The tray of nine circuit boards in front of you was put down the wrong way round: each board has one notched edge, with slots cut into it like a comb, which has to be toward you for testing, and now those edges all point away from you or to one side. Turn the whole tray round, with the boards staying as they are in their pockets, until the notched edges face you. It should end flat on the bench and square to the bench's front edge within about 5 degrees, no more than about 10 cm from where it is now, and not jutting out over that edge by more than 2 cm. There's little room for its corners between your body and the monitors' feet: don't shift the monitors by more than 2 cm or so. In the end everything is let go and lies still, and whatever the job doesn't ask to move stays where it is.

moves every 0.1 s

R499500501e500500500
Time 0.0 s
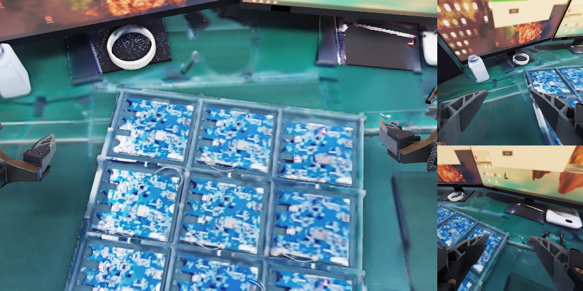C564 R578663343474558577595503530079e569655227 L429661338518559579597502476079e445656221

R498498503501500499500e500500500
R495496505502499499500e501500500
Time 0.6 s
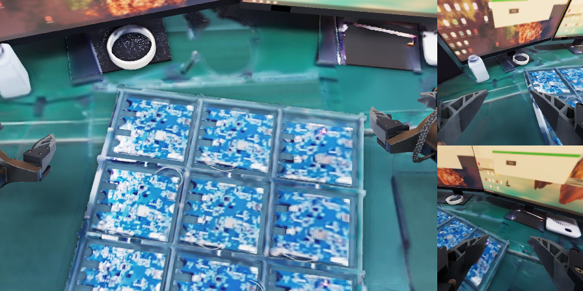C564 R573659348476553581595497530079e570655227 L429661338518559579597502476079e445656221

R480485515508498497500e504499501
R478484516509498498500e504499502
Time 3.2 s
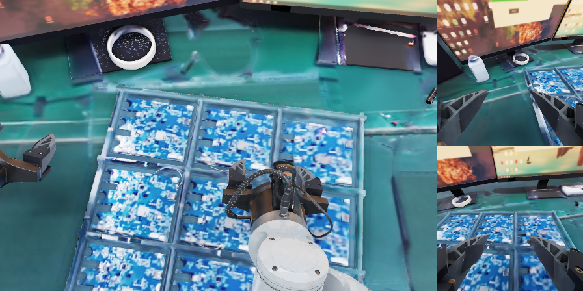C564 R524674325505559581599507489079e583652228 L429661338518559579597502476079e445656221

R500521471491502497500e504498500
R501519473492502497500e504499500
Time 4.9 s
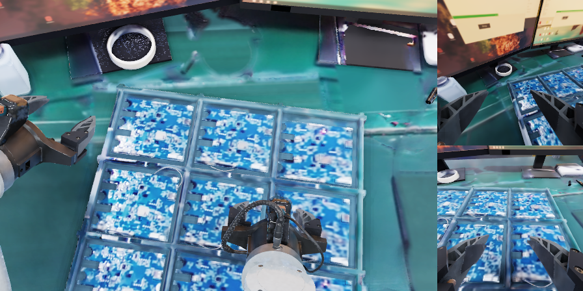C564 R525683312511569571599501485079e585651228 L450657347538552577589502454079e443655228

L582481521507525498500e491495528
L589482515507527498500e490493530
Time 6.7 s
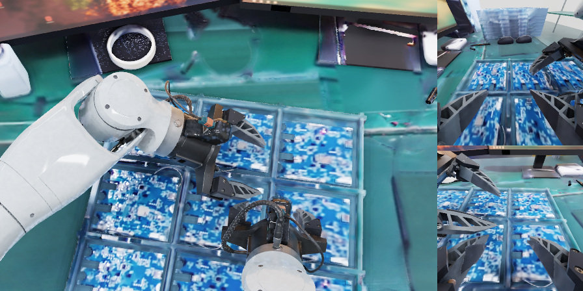C564 R525683312511569571599501485079e585651228 L520679328581557488484502401079e423624272

L477516504499500504500e493486505
L482512504499500503500e495490504
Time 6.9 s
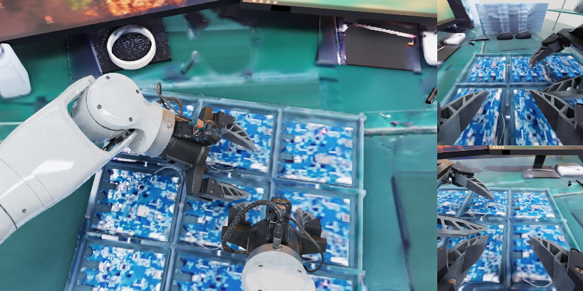C564 R525683312511569571599501485079e585651228 L516682328580559487484500401079e422622273

L489507503e497494503
L495502501e499497501
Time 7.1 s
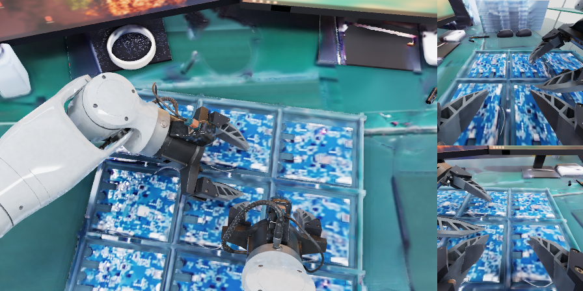C564 R525683312511569571599501485079e585651228 L514683329579559487484500401079e421621273

L498500501
hold
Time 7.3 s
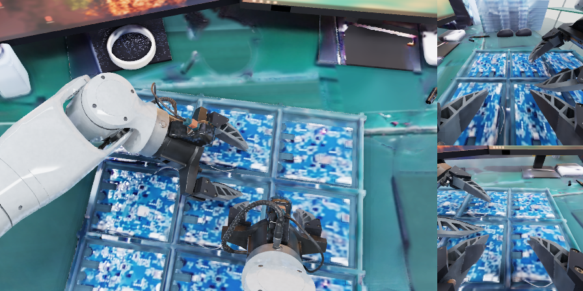C564 R525683312511569571599501485079e585651228 L514683329579560487484500401079e421620273

hold
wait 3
R500505501500500499460 L500506501500500501460
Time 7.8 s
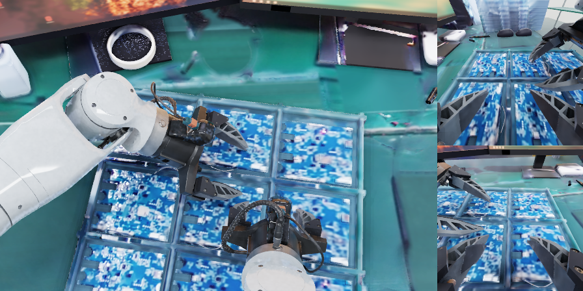C564 R525683312511569571599500484073e585651228 L514683329579560487484500401072e421620273

R500511502500500499460 L500512502500499501460
R500514501500499500460e493503487 L501514501500499500460
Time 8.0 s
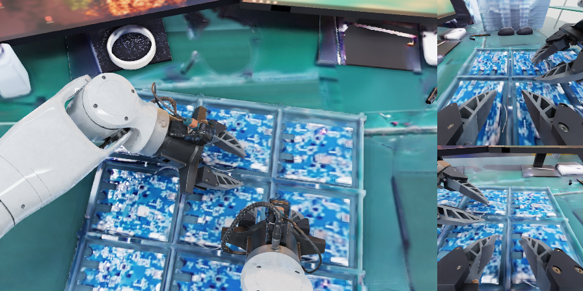C564 R525685313511569572599500485042e585651227 L514685330579560488485500401040e422621273

R500512501500499500476e491504483 L500514499500500500478
R501514498498501500481 L500515498500500500483
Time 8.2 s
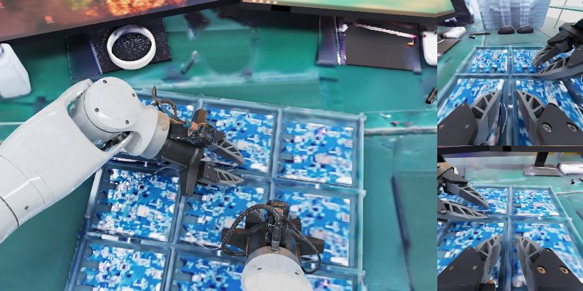C564 R525688313510569572599500485024e583652224 L514687330579560488485501401024e423622273

R501514499499501500490 L500514499500500500491
R501510501500500500491 L500511498499500501491
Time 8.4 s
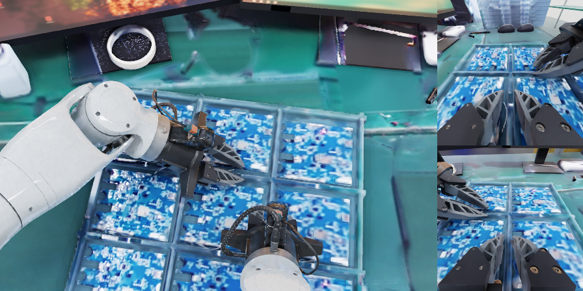C564 R525690313511569571599500485016e583652223 L514690330579560488485501401017e424622273

R501507500500500500495e492502488 L500508498499500501495
R500504500500500500485e491503488 L500505498500500500485
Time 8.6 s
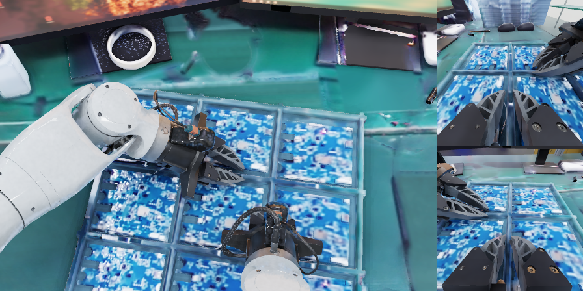C564 R525690313511569572599500485009e582652222 L514690330579560488485500401010e424623274

R500504498498501500487 L500504498500500500487
R501502500499500500495 L500503500500500500496
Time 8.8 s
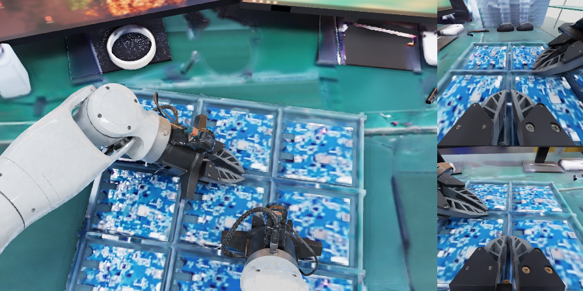C564 R525691313511569572599500485006e581652220 L514691329579560488484500401006e424623274

R500502500499500500495 L500502500
R500501500500500500495 L500502500
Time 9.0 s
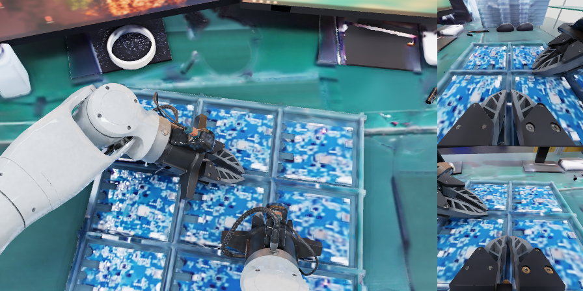C564 R525691313511569571599500485006e581652220 L514691329579560487484500401006e424623274

R501498500 L500499500
R501494500 L500495500
R501489500 L501490501
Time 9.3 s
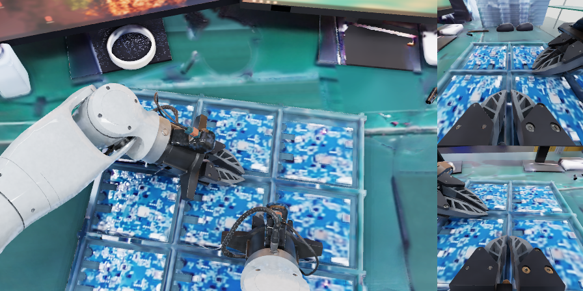C564 R525690312511570571599500485006e581652220 L514690329579560487484500401006e424623273

R501484502e488503489 L501486501
R501487503e488503489 L501489503
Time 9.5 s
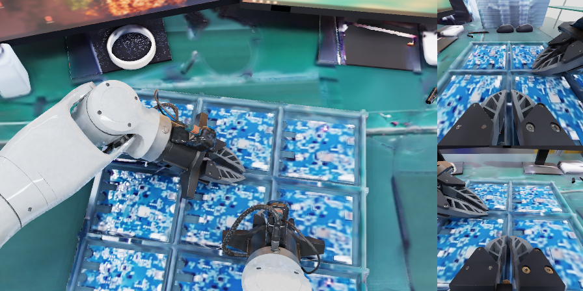C564 R525688312511570571599499486006e579653219 L514688329579560487484500401006e423622273

R500494502 L500494502
R500497501 L500498502
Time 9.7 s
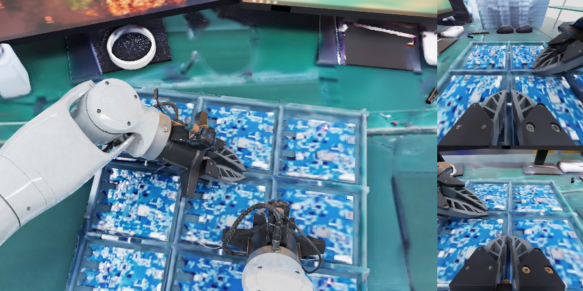C564 R525687312511570571599500485006e578653217 L514687329579560487484500401006e423622274

R500497502 L500498502
R500497502 L500498502
R500497502 L501497502
R500497501 L501498501
R500498501
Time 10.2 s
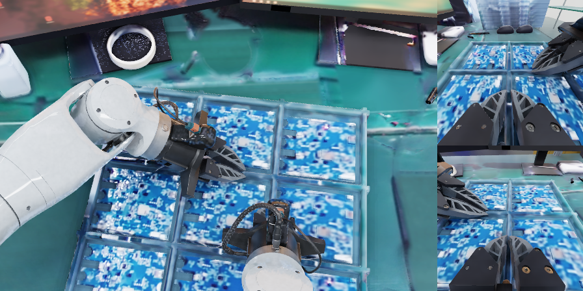C564 R525687313511570571599500485006e578653217 L514687329579560487484500401006e423622274

hold
R501498502500499500495 L500499502500498500496
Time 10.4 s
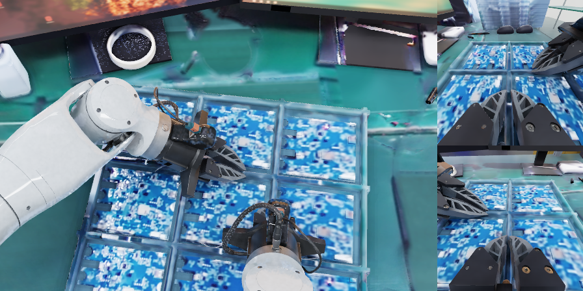C564 R525687313511569571599500485006e578653217 L514687329579560488485500401006e423622273

R501497503500497500495 L500498502500497500496
R502498506500494500495 L498498503500494500496
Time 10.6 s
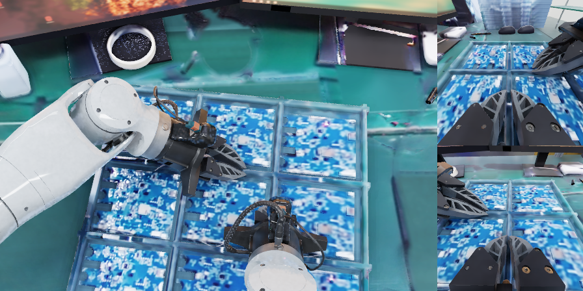C564 R526686314509569571599500488006e579653218 L514686330579560490487500401006e422622273

R502499508499491500495e509497498 L497500504500491500496
R503500510499488500495e516494501 L496501504499488500496
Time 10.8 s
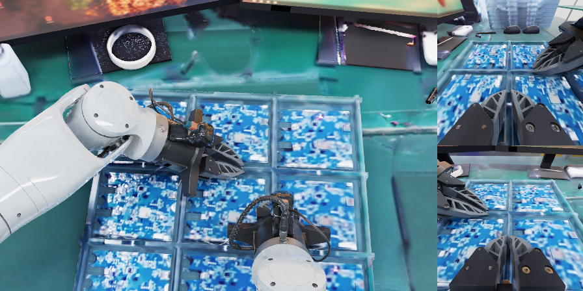C564 R526686316504570572600500495006e582652218 L513686331579561496495500400006e420622271

R504500511500487501495 L496501504499486500496
R504500513500484501495 L495500504499484500496
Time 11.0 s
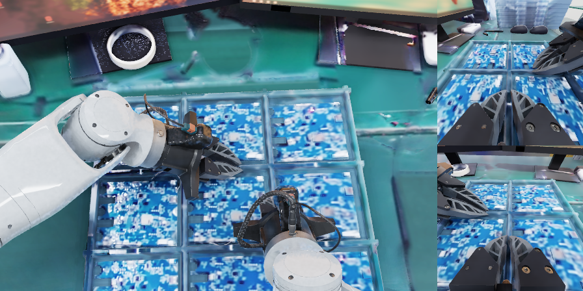C564 R527686318496570571600501505006e587650220 L512687332579561504505499400006e417623268

R503499515500482500495 L494499504500482500496
R502499516499481500495 L493499503500481500496
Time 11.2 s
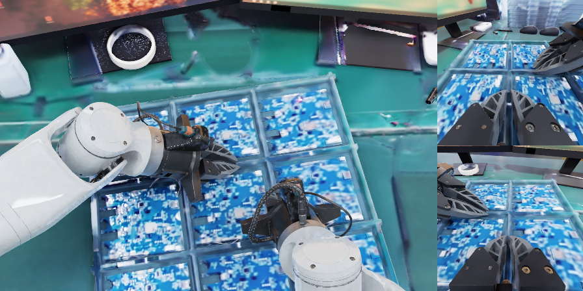C564 R527686321486570570598501519006e594646224 L511686333578561514519499402006e413623264

R501500516499481500495 L493500502499481500496
R501500516499481500495e534474529 L493500501499481500496
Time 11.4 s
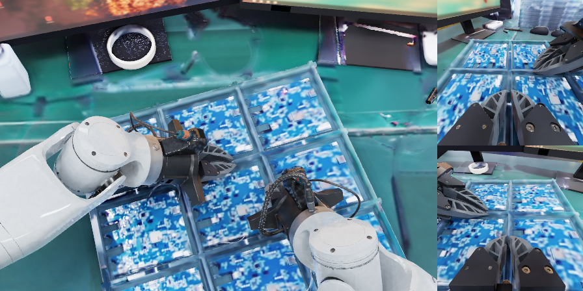C564 R527686324476570567595501532006e600642229 L509687334575562524532498405006e411625260

R500500515499481500495e531472530 L494500501500482500496
R499500514500481500495 L494500499500482500496
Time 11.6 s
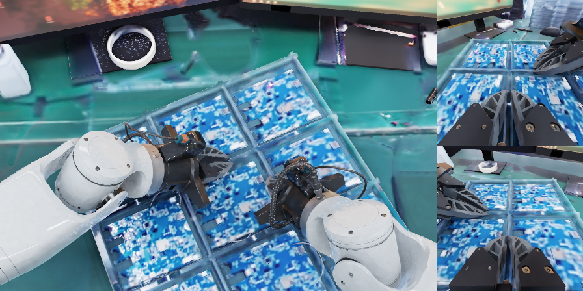C564 R527686327467571563590502545006e606637234 L508686335571562534545498411006e409626256

R498500514500481500495 L494500498499481500496
R497501512499481500495 L494500496499481499496
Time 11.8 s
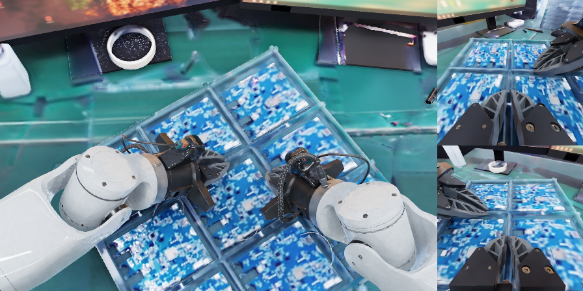C564 R526686330459571558582502557006e609633239 L506687335565563543557498418006e408628252

R497500512499481500495 L494500496500482499496
R496500510499481500495 L494500494499482499496
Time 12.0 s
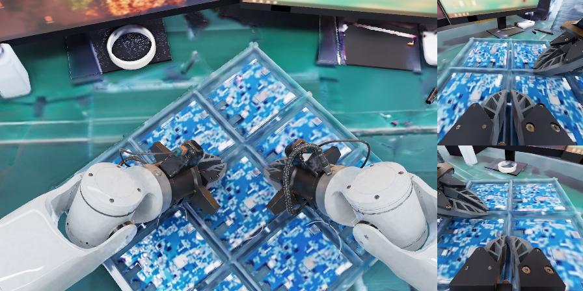C564 R525686332451571551574502568006e611629244 L504687334559563551567498426006e408630248

R495500510499481500495 L495500493499481500496
R495500508499482500495 L496500492500481500496
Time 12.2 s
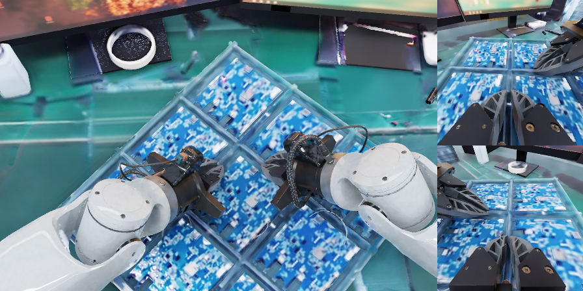C564 R524686333445571543564502577006e611626248 L503687333551563559577498436006e409633245

R494500507499482500495 L496499490500482499496
R493500505499481500495 L496500488499482499496
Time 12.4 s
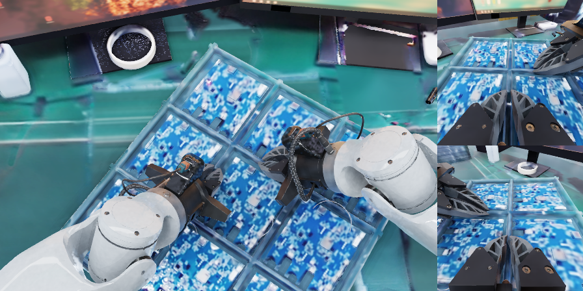C564 R522686334439571535553503585006e611624253 L502687331542563565585498447006e411637241

R492500505499481499495 L496500488499481499496
R491500504499482499495 L497500488499481499496
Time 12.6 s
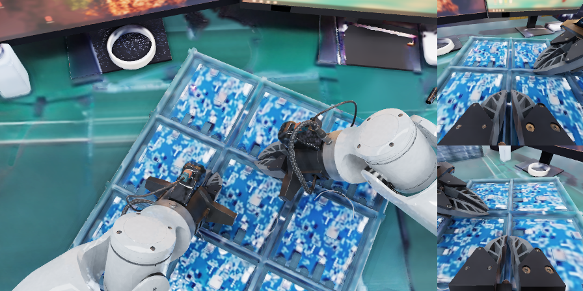C564 R521686335436572526540503591006e609623257 L501687329533564570591498459006e415641238

R490500503499482500495 L497499487499481499496
R490500502498481500495 L497499487499481498496
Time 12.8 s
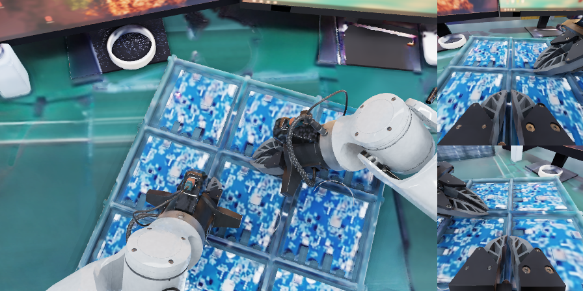C564 R519686335433572517528503596006e606622262 L499687326523564573596497472006e419644234

R489500501498481500495 L498500487500481498496
R489499501499483500494 L498499488500483499496
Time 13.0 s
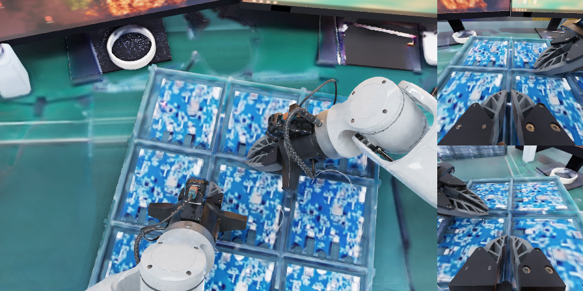C564 R516686335431572507515504599006e603621267 L498687324513564576599497485006e424648231

R490500500499485500494 L499499489499485499496
R492500499499488500494 L501500490500488499496
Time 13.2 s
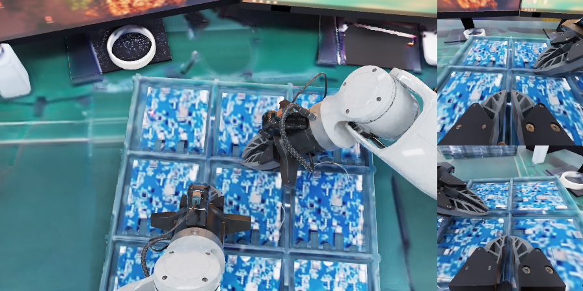C564 R514686335431572500504504600006e600620271 L498687322505564576600497496006e428650229

R494500499499490499494 L501500492500490499496
R496502499499493499494 L502502494500493499496
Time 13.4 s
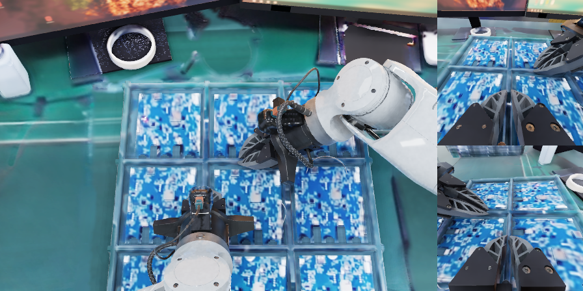C564 R513686335432573496498504600006e598620273 L497687321501564577600496502006e431652228

R497504499499496500494 L502503496500496499496
R499507499 L503506497
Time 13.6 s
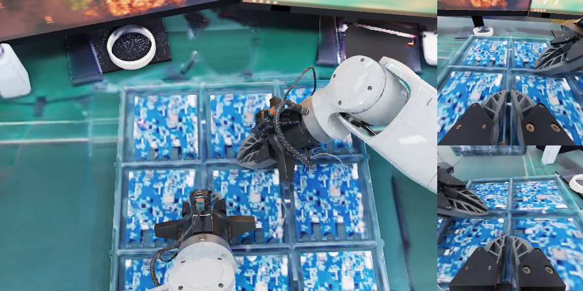C564 R513687335432573494496504600006e596620274 L497687321499564577600496505006e433652228

R500508498 L503507498e506503492
R500508498 L503507498e506503491
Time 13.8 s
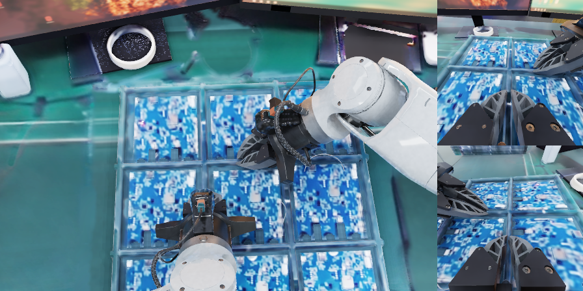C564 R513688336432573494496504600006e596620274 L497688321499564577600496505006e433653227

R500507498 L502506498
R499507498 L502506498
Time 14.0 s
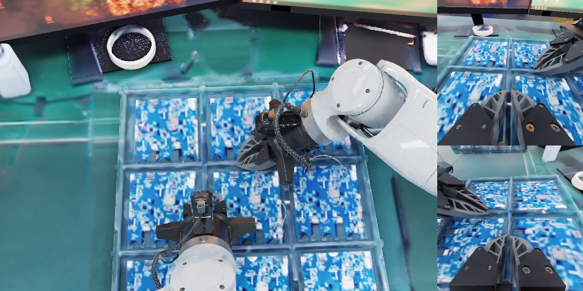C564 R513689335432573494496504600006e596621274 L497689321499564577600496505006e434653226

R500507498 L502507498
R500506498 L502506498
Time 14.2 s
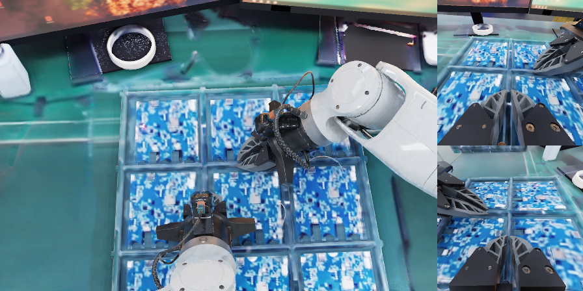C564 R513690336432573494496504600006e595621274 L498690321499564577600496505006e434653226

R499503498 L502504498
R499502498 L502502498
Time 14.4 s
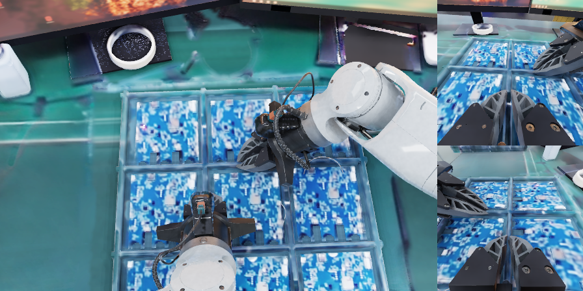C564 R513691336432573494496504600006e595621274 L498691321499564577600496505006e434653226

R499501498 L502502498
R499501498 L502502498
R499501498 L501502498
R499501498 L501501498
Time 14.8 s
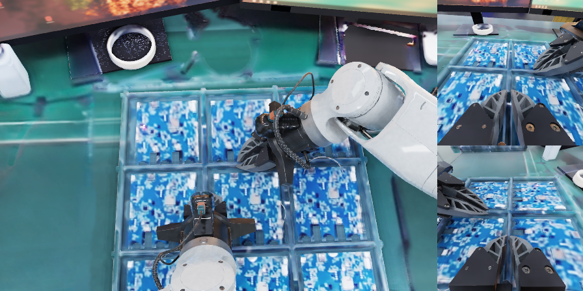C564 R513691335432573494496504600006e595621274 L498691321499564577600496505006e434653226

L501501498
L501501498
L501501499
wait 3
R500501499500500500514 L501501499500500500514
R500501499500500500507 L501501499500500500508
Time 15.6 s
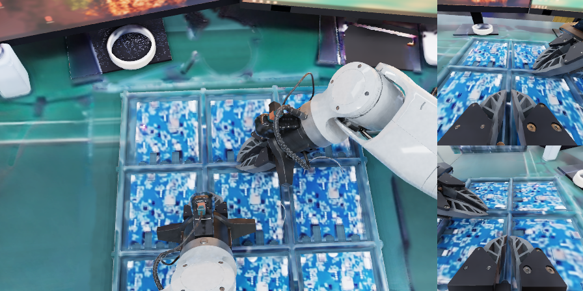C564 R512691335431572493495505600011e595621274 L498691321499564577600496505011e434653225

L500500499500500500505
R503500502 L498499501
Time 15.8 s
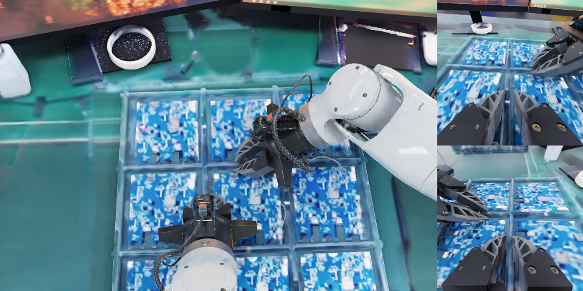C564 R512691335431572493495505600014e595621274 L498691320499564577600495505014e434653225

R503500502 L498499501
R502500502
R502500501
R502494501500500500504 L499494501500500500505
R501488501500500500505 L500488501500500500505
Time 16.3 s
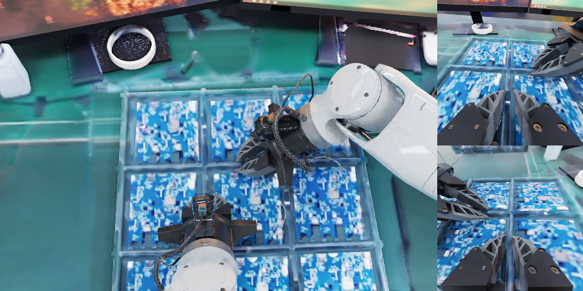C564 R513690334432573493495505600016e596621274 L498690320499564577600496505016e434653225

R500480501500500500540 L500480501500500500540
R499473502501500500540 L500475501500500500540
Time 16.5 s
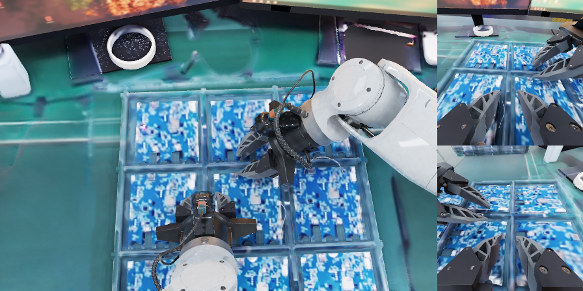C564 R513686334432573493495506600039e597620274 L498687320499565576600496505040e434653225

R499467503501500500540 L501468502501500499540
R499464503501500501530 L501464502501500499529e515505495
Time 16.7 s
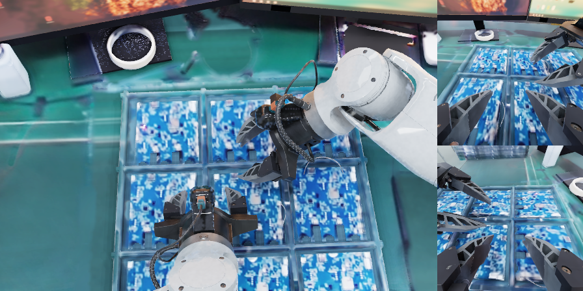C564 R513680334432573492495506600067e598618274 L498680320499565576600496505068e436653225

R499465504501500501517 L501465503501500499516e519506492
R499468503501500501506 L500470501500499499506
